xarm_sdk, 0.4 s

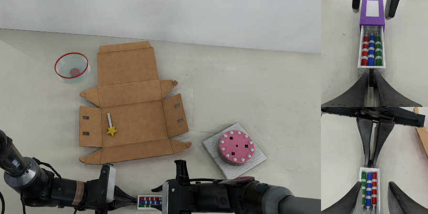R 152 -2 72, 6 74 -67, 98 8 17, 27. L 147 68 24, 7 -79 -60, -100 -9 0, 5. Camera 21 -21 713, 51 5 -86, 9 -100 0
right.set_servo_cartesian([152.0, -1.7, 71.7, 165.5, -46.4, 105.1])
right.set_gripper_position(228)
left.set_servo_cartesian([147.3, 67.6, 24.3, 179.8, -52.9, -84.5])
left.set_gripper_position(41)

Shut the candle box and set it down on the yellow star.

right.set_servo_cartesian([154.1, -25.4, 89.8, 148.6, -31.8, 114.3])
right.set_gripper_position(434)
left.set_servo_cartesian([147.3, 67.6, 24.3, 179.8, -53.0, -84.5])
left.set_gripper_position(5)
